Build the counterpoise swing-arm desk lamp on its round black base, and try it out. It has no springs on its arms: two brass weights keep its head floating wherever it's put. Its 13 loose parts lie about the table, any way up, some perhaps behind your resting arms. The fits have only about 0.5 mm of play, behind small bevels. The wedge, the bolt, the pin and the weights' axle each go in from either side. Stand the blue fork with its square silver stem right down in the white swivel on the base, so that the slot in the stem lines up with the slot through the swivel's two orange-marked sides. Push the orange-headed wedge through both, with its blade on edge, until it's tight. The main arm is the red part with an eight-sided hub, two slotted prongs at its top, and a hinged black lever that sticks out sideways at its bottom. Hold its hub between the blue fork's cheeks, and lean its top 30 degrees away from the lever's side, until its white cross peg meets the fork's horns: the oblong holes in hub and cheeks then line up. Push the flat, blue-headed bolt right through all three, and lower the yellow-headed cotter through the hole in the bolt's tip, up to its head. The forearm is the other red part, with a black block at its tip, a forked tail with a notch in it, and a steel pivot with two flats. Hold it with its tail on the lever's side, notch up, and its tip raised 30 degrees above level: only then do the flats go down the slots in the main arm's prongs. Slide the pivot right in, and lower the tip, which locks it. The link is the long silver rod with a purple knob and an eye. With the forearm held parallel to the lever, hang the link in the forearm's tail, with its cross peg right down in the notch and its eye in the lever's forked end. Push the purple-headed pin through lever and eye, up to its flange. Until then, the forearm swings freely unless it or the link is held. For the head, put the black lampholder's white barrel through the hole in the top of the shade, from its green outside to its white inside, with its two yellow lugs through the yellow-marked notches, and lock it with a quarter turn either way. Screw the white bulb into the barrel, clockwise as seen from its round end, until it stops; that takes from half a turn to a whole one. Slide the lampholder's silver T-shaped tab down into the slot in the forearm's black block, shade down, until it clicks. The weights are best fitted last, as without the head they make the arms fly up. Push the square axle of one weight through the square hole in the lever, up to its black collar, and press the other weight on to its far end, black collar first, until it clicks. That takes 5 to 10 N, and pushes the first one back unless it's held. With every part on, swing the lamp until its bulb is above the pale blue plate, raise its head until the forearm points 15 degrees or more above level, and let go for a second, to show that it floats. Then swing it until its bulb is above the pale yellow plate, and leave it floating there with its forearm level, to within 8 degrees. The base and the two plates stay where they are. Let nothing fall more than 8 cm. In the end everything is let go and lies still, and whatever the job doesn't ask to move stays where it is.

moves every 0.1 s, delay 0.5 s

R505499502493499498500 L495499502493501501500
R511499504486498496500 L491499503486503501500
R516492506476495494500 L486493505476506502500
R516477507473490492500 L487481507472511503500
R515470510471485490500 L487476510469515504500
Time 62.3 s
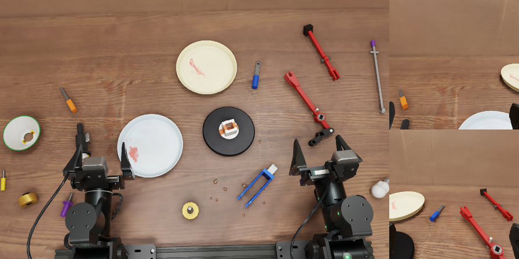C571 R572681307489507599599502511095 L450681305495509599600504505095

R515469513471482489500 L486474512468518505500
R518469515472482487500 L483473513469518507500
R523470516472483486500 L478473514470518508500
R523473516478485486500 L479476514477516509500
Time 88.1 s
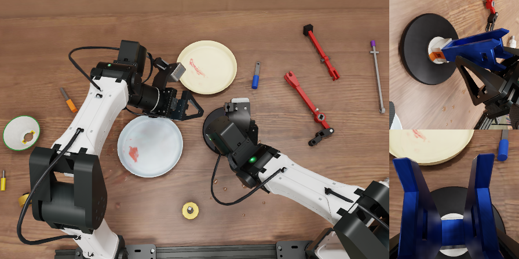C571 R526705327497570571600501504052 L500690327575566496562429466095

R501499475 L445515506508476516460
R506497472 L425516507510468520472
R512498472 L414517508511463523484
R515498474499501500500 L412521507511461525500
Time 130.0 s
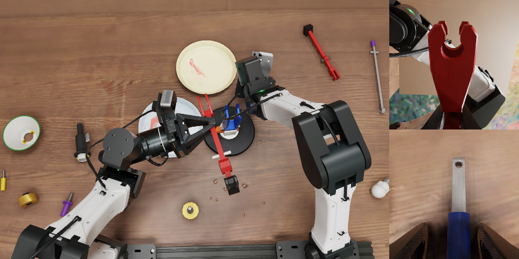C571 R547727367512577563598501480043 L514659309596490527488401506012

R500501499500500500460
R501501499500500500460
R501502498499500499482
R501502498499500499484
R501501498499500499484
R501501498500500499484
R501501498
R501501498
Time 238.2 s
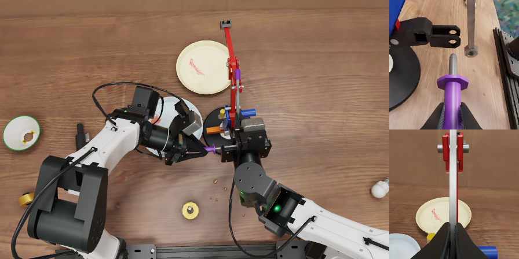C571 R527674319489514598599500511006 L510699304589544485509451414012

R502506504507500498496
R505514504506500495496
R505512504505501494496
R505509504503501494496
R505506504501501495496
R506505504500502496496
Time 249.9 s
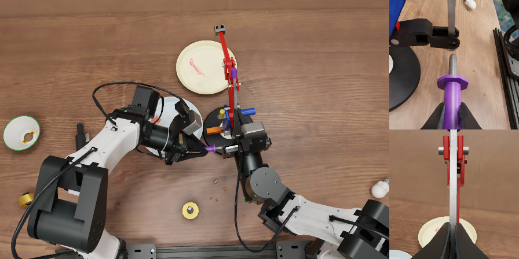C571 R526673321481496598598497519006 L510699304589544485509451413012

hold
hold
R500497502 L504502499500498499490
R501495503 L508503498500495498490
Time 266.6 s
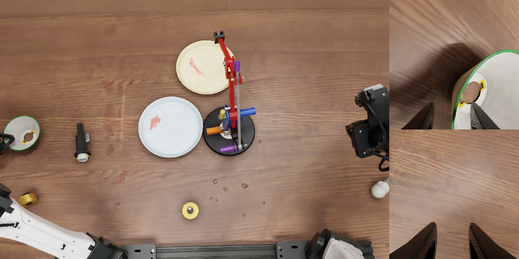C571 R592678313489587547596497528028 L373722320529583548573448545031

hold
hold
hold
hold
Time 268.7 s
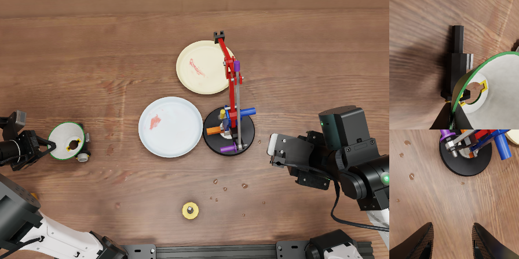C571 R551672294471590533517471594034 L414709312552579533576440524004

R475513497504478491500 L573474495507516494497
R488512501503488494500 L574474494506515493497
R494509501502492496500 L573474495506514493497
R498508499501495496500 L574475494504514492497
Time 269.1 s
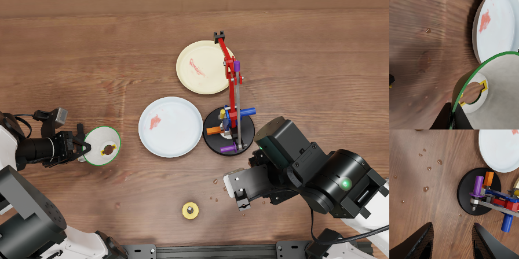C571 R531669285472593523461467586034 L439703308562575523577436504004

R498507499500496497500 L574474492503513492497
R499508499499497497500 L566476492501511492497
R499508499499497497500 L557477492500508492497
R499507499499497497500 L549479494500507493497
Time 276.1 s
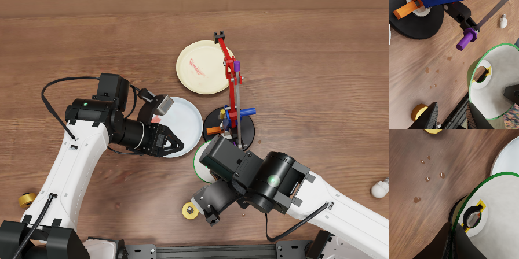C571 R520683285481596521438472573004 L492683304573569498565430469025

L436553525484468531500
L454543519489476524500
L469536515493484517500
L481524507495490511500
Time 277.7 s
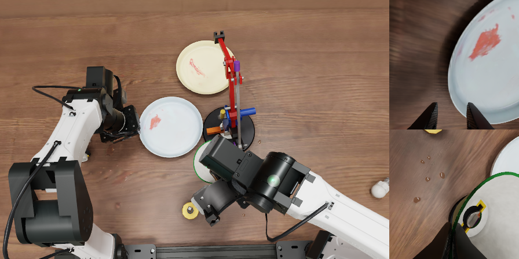C571 R520683285481596521438472573004 L462713322526596506593473527025

L501511501501500497500
L501520502501500493500
L504528497499500493500
L510530494498501493500
L513523495498502495500
L512518495498502496500
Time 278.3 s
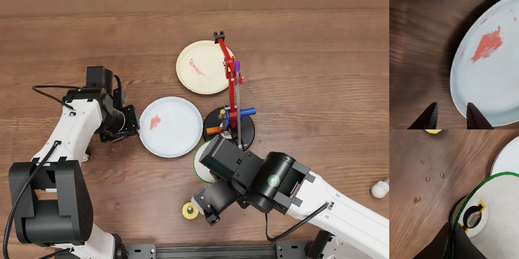C571 R520683285481596521438472573004 L462714323525596509593474527025

L510510495498501497500
L509505494499501497500
L508503493498502497500
L508503493498502498500
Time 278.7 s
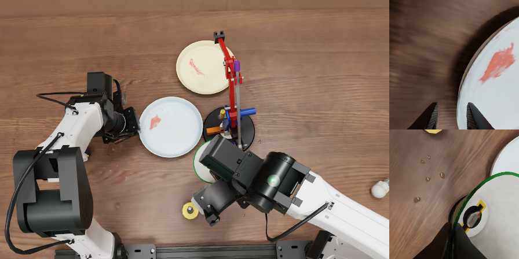C571 R520683285481596521438472573004 L462723325528595510591470528025

L507502494498502498500
L507502494498502498500
L507502494499502498500
L505501495
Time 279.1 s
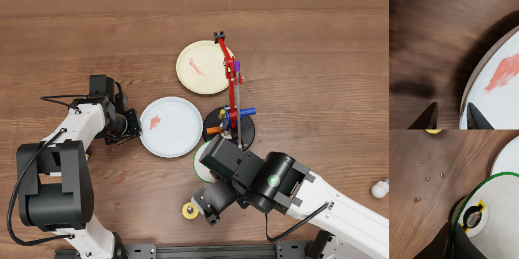C571 R520683285481596521438472573004 L462725325529595510591469529025

L503500498
L501498501
L501498501
hold
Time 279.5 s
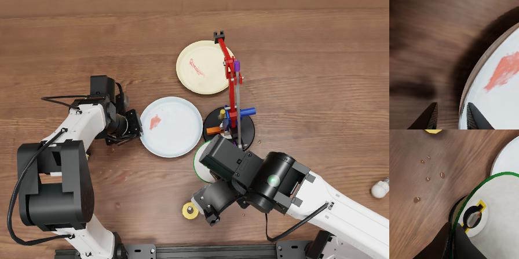C571 R520683285481596521438472573004 L463725324530595509591469528025

hold
hold
hold
hold
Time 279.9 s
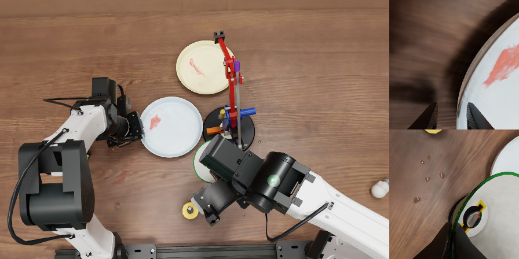C571 R520683285481596521438472573004 L464726323531595508591468528025

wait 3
L499499501500500500495
L499499501500500500495
L500499501500500500492
L500499501500500500492
L499499501500500500492
L499499501500500500493
L498499501500500501495
L497500502501500501495
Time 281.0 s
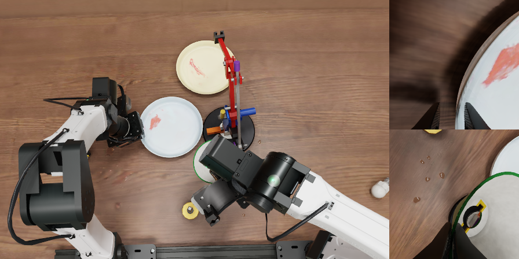C571 R520683285481596521438472573004 L464726323531595508591468528018

L497500502501500502495
L497500501500500502495
L497500501500500501495
L497500502500500501506
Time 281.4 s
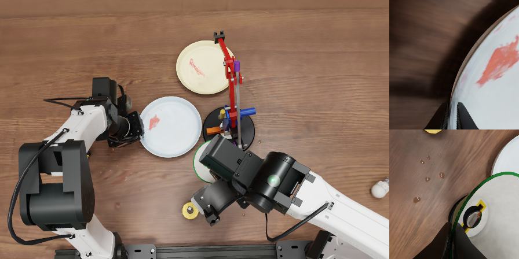C571 R520683285481596521438472573004 L465726323533594508590466528007

L497500502
L498501502
L498501501
hold
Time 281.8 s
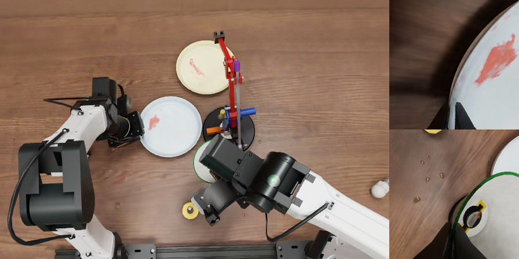C571 R520683285481596521438472573004 L465725323533594508590466527006

hold
L496501493500493501500
L493501485500487501500
L493502477499482501500
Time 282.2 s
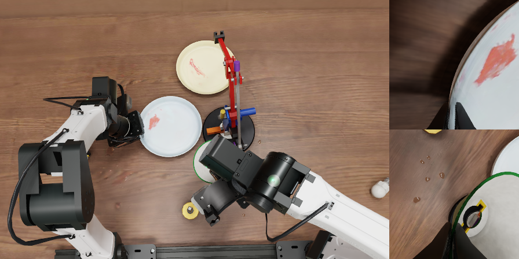C571 R520683285481596521438472573004 L465725323533594508590466527006

L492503472498479500500
L492503470497478500500
L491504470497476500500
L493504470497476500500
L493504470497475500500
L494505470497475500500
L494505470497474500500
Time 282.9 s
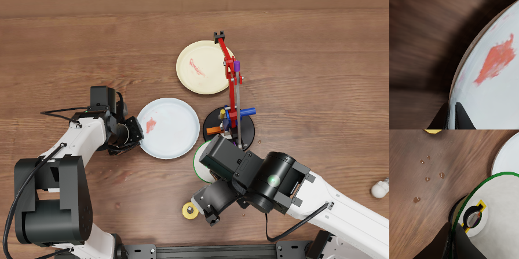C571 R520683285481596521438472573004 L464725319531594515586466538006

L496506471496474499500
L497506472496474499500
L499506474497475499500
L500506474497476499500
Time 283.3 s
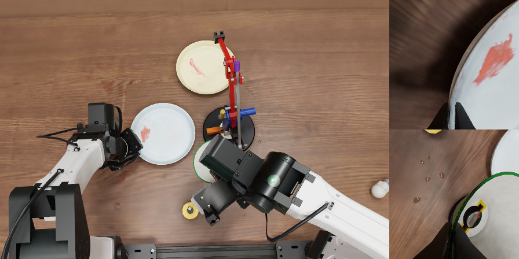C571 R520683285481596521438472573004 L463724311527594521576466555006

L499506477497480498500
L500506481497483498500
L501507485497488498500
L502507488497492498500
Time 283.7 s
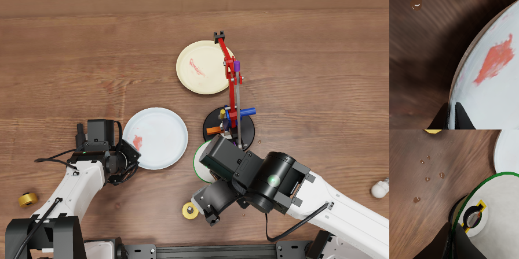C571 R520683285481596521438472573004 L461724304521594527560466573006

L502507489497495498500
L502507490498497498500
L502507490498498499500
L502507489498498499500
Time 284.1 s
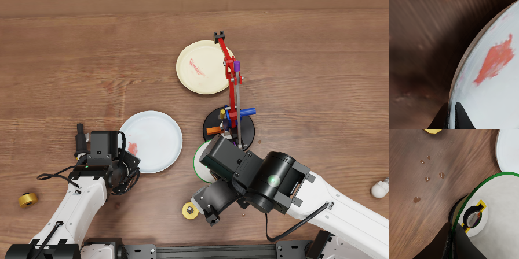C571 R520683285481596521438472573004 L460724300516594529549467581006

L502506491497498499500
L501505492
L501505493
L500505494
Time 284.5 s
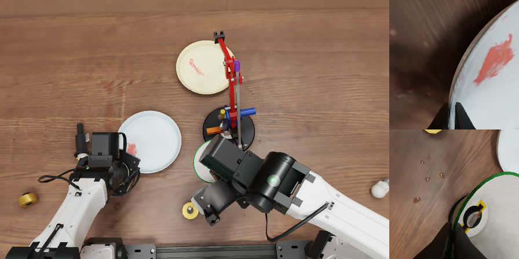C571 R520683285481596521438472573004 L460724300516594530545466583006

L500504495
L500503496
L500503496
L500503496
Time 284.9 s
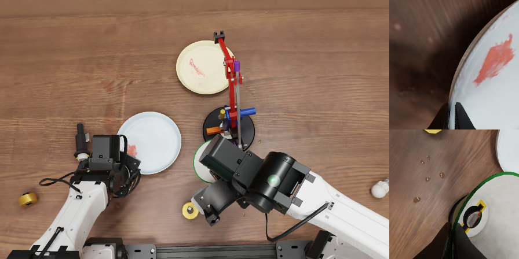C571 R520683285481596521438472573004 L461724299516594530543466583006

L500503497
L500502497
L500502497
L500501498
L500501498
L500501498
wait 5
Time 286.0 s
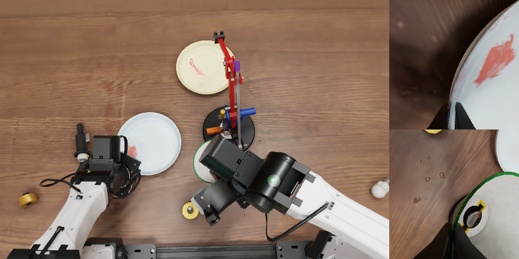C571 R520683285481596521438472573004 L461725298516594529543466584006

hold
L502500499
L504501499
L504500499
L503500499
L502500500
L502500500
L502500500
L502499500
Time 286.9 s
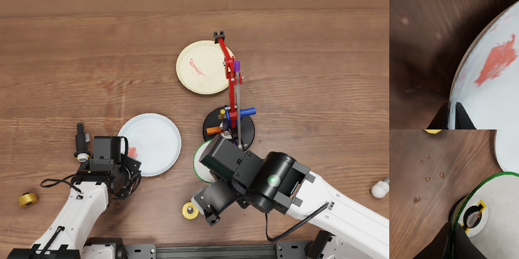C571 R520683285481596521438472573004 L461725298516595528542467584007

L502499500
L502500500
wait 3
L501500501501501500490
hold
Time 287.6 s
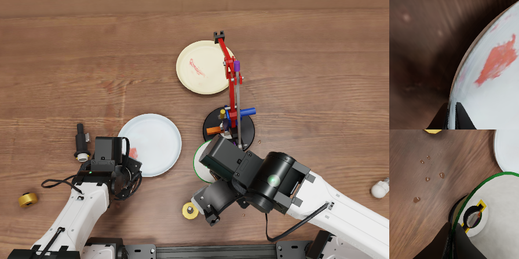C571 R520683285481596521438472573004 L461725297516595528542468585007

hold
hold
hold
L501499501500501500522
L501499501500501500522
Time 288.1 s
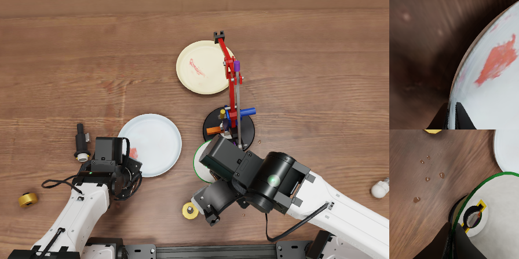C571 R520683285481596521438472573004 L461725297516594529542467584007

L501498503501501499515
L500493510504500499500
L500493510504500499500
L500494510504499499500
L498482506504499499500
L495471502503499499500
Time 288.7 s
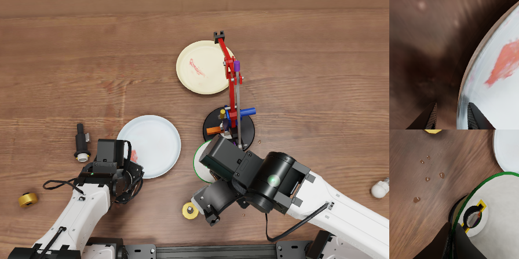C571 R520683285481596521438472573004 L462727294515596525544471585026

L494459504506499499500
L494449515510499498500
L495456524513498498500
L497468526513498498500
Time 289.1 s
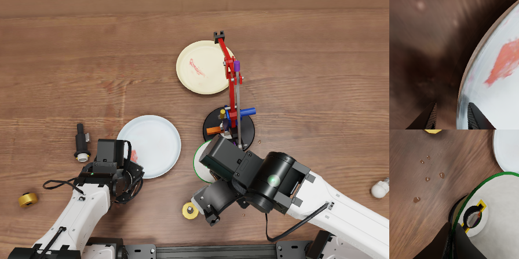C571 R520683285481596521438472573004 L462727294515596524544471585027

L499478522510498498500
L499480521508498498500
L499480521509498498500
L499480521509498498500
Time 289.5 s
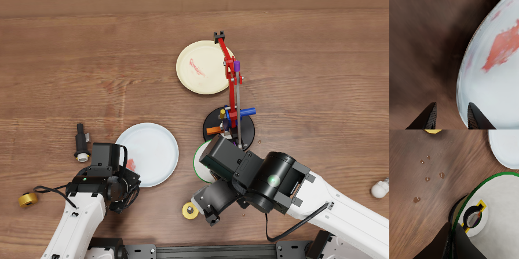C571 R520683285481596521438472573004 L460721287515597518546477586027

L499483517507498498500
L500489512505499498500
L501495506503499499500
L501498503
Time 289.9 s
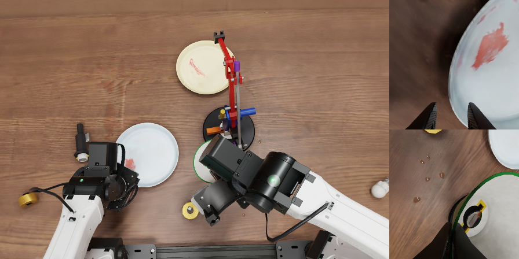C571 R520683285481596521438472573004 L460718288515597521546475585027

L500499502
hold
hold
hold
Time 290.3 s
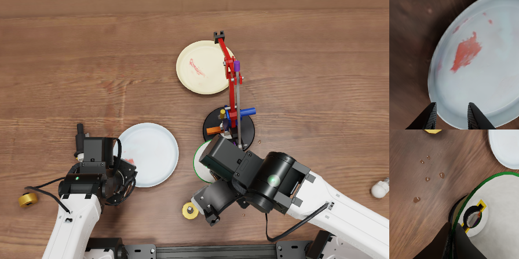C571 R520683285481596521438472573004 L460714293516595527544469584027

hold
L499504491497498501473
L497507482494496503473
L495512474491494504492
L493517470489493505500
L495527474490494505500
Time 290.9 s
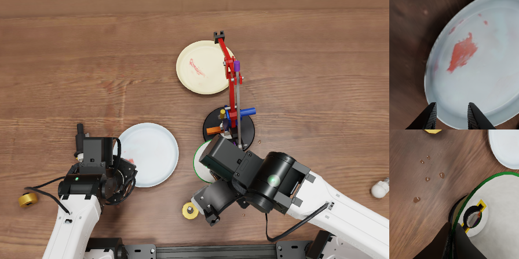C571 R520682285481596521438472573004 L460714293516595528544468584027

L496533479492496504500
L497533485494498504500
L497532486493499503500
L499524490494499503500
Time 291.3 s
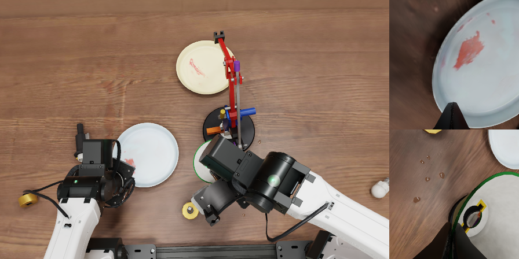C571 R520682285481596521438472573004 L459714290514596525540472587000

L500517493494500503500
L502512496495500503500
L502511498495500503500
L503508501496500502500
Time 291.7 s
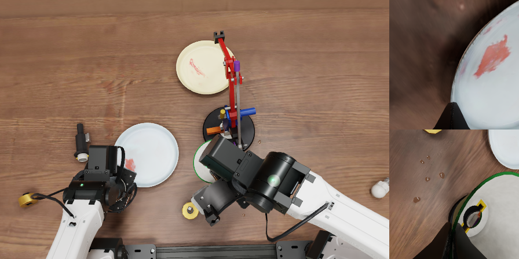C571 R520682285481596521438472573004 L459721288512596523538474589000

L503505504497500502500
L504503508
L504503509
L503503507498499502500
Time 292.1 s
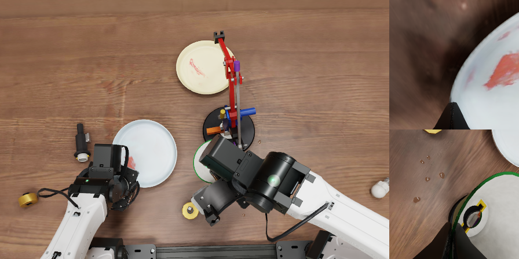C571 R520682285481596521438472573004 L460724289511597521538476589000

L502505503497499503500
L500504501497499503500
L499503500498500503500
L498502500
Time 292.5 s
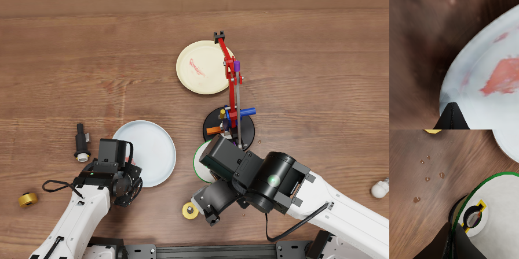C571 R520682285481596521438472573004 L461725292511597521538477590000

L498502499
L498502498
L498503498
L498502498
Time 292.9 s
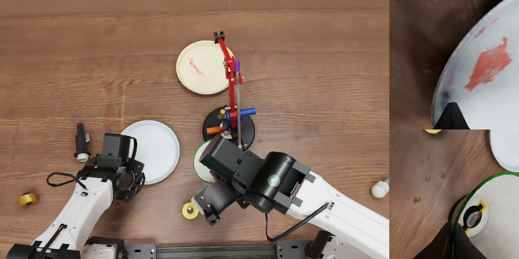C571 R520682285481596521438472573004 L462725294511597519537478590000

L499502498
hold
hold
hold
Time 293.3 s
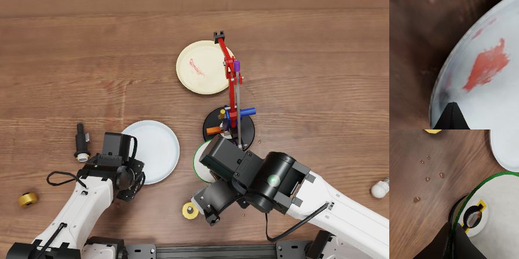C571 R520682285481596521438472573004 L462725294510598519538478590000

hold
L500491499
L500483498
L500476501
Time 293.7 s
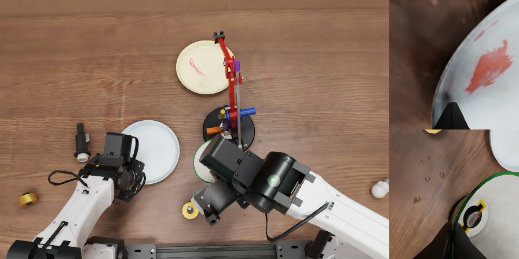C571 R520682285481596521438472573004 L462726294509598518538479590000

L501472504503500499500
L497480499503500499500
L494489492503500499500
L491496484502501499500
L489501479
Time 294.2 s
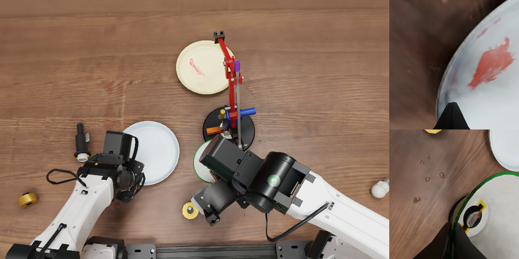C571 R520682285481596521438472573004 L462723292508598515538483591000

L490505476499503499500
L492507476498504499500
L496507483499504498500
L499507488498503498500
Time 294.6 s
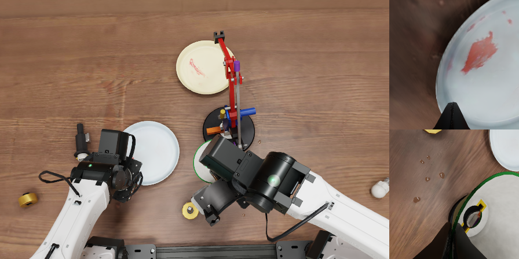C571 R520682285481596521438472573004 L461716292508598519538479590000

L501514491498503498500
L502521493498503498500
L502527492498502498500
L502529491497502498500
